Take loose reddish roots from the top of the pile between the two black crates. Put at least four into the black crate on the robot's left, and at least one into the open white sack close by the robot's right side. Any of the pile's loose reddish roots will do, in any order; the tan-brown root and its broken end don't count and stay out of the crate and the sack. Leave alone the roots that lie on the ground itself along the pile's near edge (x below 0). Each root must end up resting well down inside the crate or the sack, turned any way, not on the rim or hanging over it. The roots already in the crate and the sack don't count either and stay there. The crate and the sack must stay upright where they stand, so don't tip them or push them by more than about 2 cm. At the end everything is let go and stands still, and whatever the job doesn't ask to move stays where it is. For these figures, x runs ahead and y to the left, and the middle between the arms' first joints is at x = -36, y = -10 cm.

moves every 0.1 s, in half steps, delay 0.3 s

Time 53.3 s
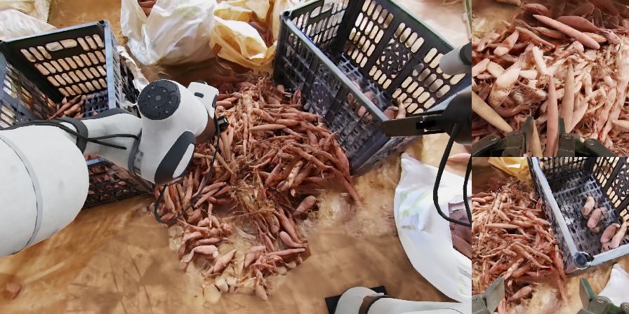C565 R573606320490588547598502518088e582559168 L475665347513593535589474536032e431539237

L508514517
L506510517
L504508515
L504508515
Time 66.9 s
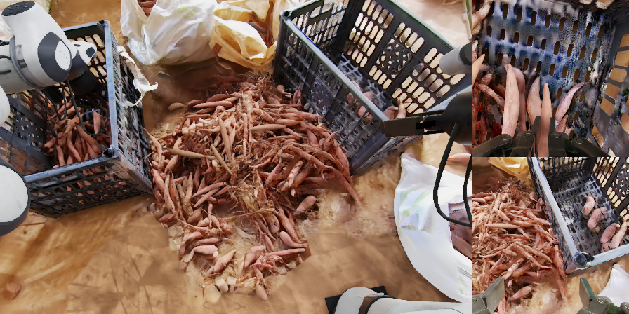C565 R573606320490588547598502518088e582559168 L383677381505600500590495544013e404572269

L485552516500502512490
L485550516500502512490
L485550518500502512490
L485550518502502512490
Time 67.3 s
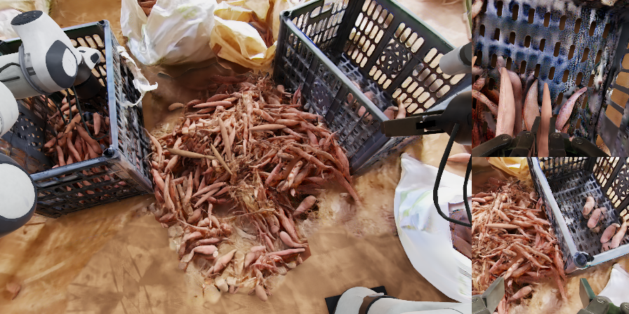C565 R573606320490588547598502518088e582559168 L383682381505600500590495544013e403575271

L485552518500502512490
L484552516500502512490
L484552516500502512490
L484552516500502512490
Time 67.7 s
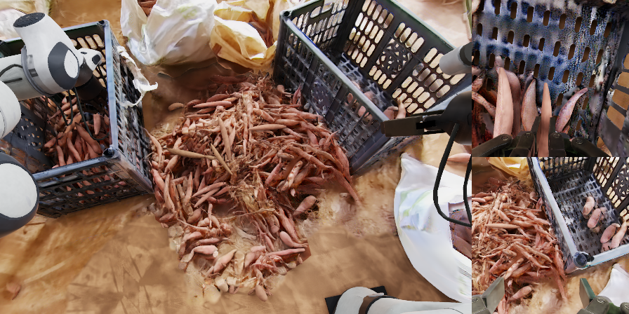C565 R573606320490588547598502518088e582559168 L383683381505600500590495543013e403576271

L484552516500502512490
L484552516500502512490
L484552516500502512490
L484552516500502512490
L484552516500502512490
L484552516500502512514
L484552516500502512511
L484552516500502512511
L484548516501502510500
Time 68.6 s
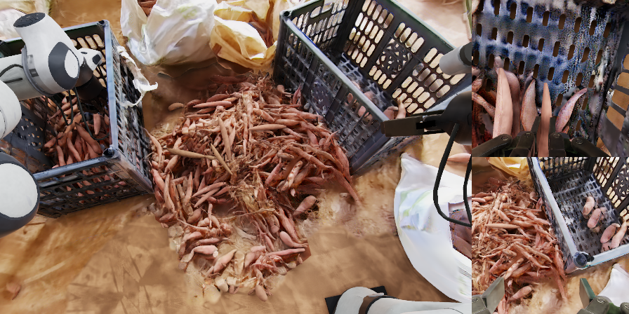C565 R573606320490588547598502518088e582559168 L383684382505600500590495543013e403576271

L490538513501500508500
L496522512
L499522508
L499520506
